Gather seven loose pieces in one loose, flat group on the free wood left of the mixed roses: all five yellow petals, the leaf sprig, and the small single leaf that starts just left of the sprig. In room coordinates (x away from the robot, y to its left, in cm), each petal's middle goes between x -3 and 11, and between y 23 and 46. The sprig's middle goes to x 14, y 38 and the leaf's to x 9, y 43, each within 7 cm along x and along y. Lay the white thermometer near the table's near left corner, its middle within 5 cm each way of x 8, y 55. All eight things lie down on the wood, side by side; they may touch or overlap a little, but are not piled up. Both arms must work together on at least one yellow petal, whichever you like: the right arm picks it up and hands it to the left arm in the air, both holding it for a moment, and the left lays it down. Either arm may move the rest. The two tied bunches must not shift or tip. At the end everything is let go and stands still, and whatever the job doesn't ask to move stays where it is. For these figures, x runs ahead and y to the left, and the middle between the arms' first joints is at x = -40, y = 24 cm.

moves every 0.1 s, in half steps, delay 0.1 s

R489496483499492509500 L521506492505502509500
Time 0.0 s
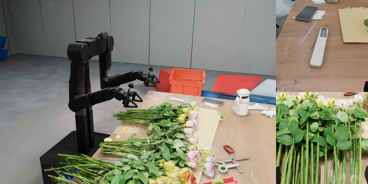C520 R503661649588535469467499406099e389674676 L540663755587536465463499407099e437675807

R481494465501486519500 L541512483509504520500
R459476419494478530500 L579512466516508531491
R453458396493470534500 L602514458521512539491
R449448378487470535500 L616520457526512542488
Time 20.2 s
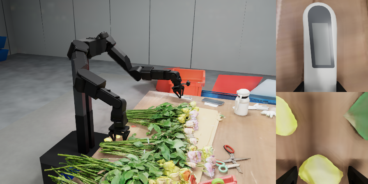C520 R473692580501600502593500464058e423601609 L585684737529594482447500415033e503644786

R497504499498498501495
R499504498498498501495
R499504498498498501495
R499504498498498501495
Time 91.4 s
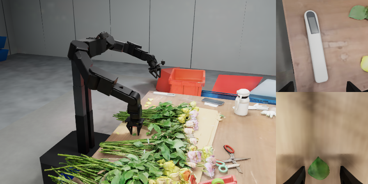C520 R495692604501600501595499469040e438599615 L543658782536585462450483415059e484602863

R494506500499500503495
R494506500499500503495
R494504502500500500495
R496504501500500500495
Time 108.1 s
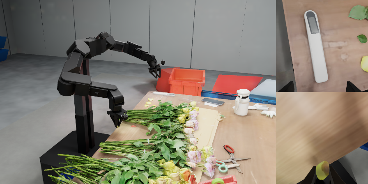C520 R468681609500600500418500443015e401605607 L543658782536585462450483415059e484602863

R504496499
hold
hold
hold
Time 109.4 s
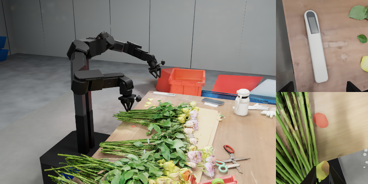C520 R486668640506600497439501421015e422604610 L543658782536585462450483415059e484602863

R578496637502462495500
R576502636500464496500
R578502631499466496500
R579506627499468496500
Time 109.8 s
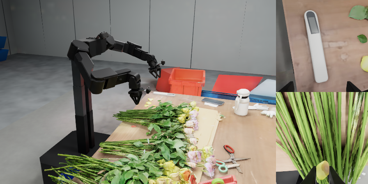C520 R500666665510599499461503408015e443606619 L543658782536585462450483415059e484602863

R579508622499468496500
R575516624499468496500e599498589
R575522624498470494500e593498596
R569530624497470499500
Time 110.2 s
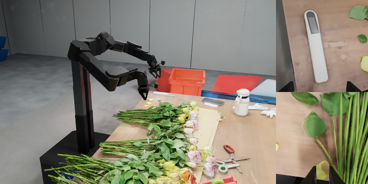C520 R514668689515599500485503401015e462607634 L543658782536585462450483415059e484602863

R567536624497472499500
R564542621497472497500
R564546621497472497500
R550564595497482499500
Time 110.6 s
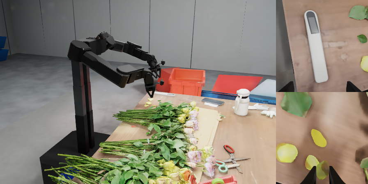C520 R525673710517599503506502400015e474608651 L543658782536585462450483415059e484602863

R535582570498490501500
R512582534
R503568514
R503544509e492538520
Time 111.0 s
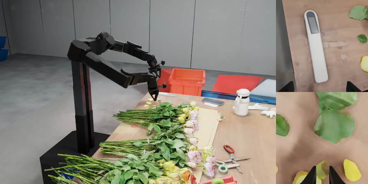C520 R532686723518598503517500401015e479614666 L543658782536585462450483415059e484602863

R500534513e494532517
R491524522504502505500
R498506522
R499502522
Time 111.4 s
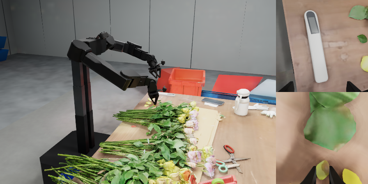C520 R532691722518598501517498401015e478618667 L543658782536585462450483415059e484602863

R499502522
R499502522
R499502520
R498502518
R498502507
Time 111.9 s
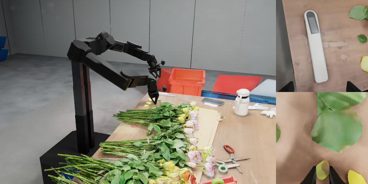C520 R532691724518598502517499401015e479619668 L543658782536585462450483415059e484602863

hold
hold
hold
hold
R499498503500500500514
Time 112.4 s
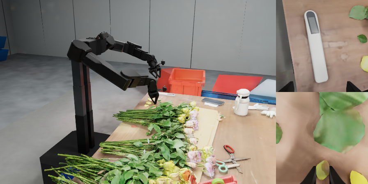C520 R532691724518598502517499401015e479619669 L543658782536585462450483415059e484602863

R499496503500500500514
R499488503502500499510
R501478502
R496454501502490495507
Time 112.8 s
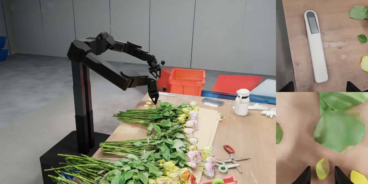C520 R533691724518598502516499401027e479619669 L543658782536585462450483415059e484602863

R492430503503480490507
R491382499505470483517
R490358484503464480514
R488360485505466479516
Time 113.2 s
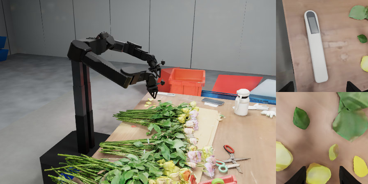C520 R530677728521597508530502405042e479612664 L543658782536585462450483415059e484602863

R486380492506470481510e485446442
R485416495503478486510e487464458
R490436491502484489506
R495460487499492492500
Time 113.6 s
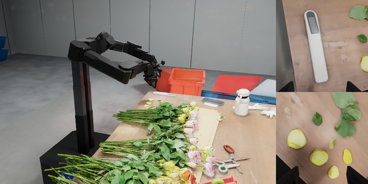C520 R528658729528595517547502412057e478603654 L543658782536585462450483415059e484602863

R500476483
R498492484
R498494484
R498494484
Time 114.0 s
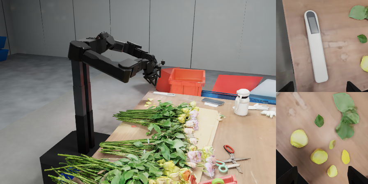C520 R528654729529594518550501413058e478601653 L543658782536585462450483415059e484602863

R498494484
R501494487
R502496493
hold
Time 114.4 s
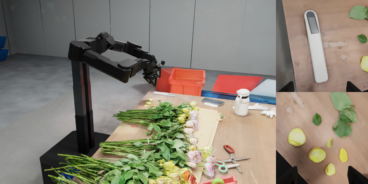C520 R528654727530594518549501413058e477600652 L543658782536585462450483415059e484602863

hold
hold
hold
hold
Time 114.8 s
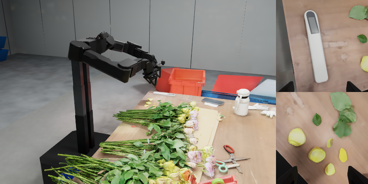C520 R528654727530594518549501413058e477600652 L543658782536585462450483415059e484602863

hold
hold
hold
hold
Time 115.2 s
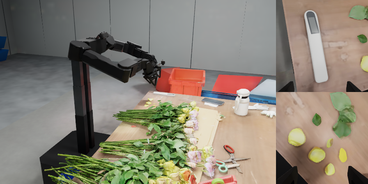C520 R528654727530594518549501413058e477600652 L543658782536585462450483415059e484602863

hold
hold
hold
hold
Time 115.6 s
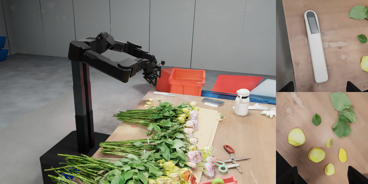C520 R528654727530594518549500413058e477600652 L543658782536585462450483415059e484602863

done
